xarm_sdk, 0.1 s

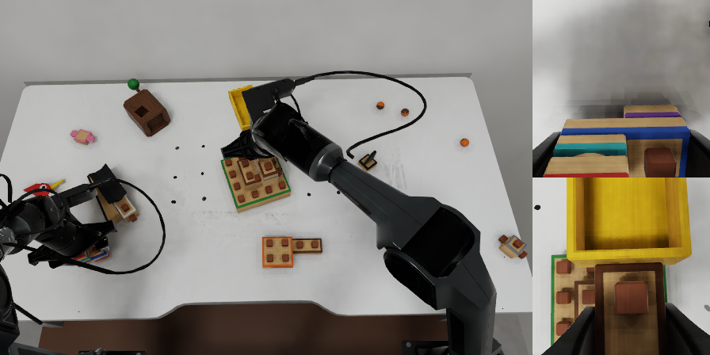R 412 15 170, 47 15 -87, 31 -95 0, 31. L 237 378 36, 0 -1 -100, 38 -92 1, 63. Camera -1 4 850, 44 0 -90, -2 -100 -1
right.set_servo_cartesian([412.1, 14.7, 169.6, 179.9, -29.5, 18.0])
right.set_gripper_position(266)
left.set_servo_cartesian([236.8, 378.1, 36.0, 179.4, 0.2, 22.6])
left.set_gripper_position(536)

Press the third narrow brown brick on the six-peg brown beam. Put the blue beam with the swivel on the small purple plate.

right.set_servo_cartesian([410.1, 13.6, 171.7, 179.5, -28.7, 18.2])
right.set_gripper_position(0)
left.set_servo_cartesian([237.7, 379.0, 40.9, 179.7, -0.2, 22.6])
left.set_gripper_position(184)
